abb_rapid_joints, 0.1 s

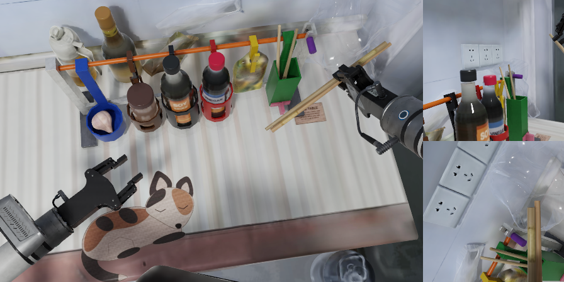R joints 58 40 -105 -103 -87 -64 -86, 464 -145 339, 65 38 -66, -33 -64 -70, 13. L joints 49 -109 78 124 61 63 266, 269 194 208, 81 -57 -13, -58 -81 -4, 39. Camera 137 6 892, 31 7 -95, 21 -98 0
T_ROB_R: MoveAbsJ [58.4,39.9,-104.7,-103.0,-87.1,-64.0,-85.7], vmax, fine, tool0;
T_ROB_R: g_MoveTo 13.2;
T_ROB_L: MoveAbsJ [48.5,-109.3,77.5,124.2,61.4,63.2,265.7], vmax, fine, tool0;
T_ROB_L: g_MoveTo 39.4;

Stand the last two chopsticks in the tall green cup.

T_ROB_R: MoveAbsJ [47.5,42.7,-99.6,-101.6,-88.1,-53.5,-108.7], vmax, fine, tool0;
T_ROB_R: g_MoveTo 6.0;
T_ROB_L: g_MoveTo 39.8;
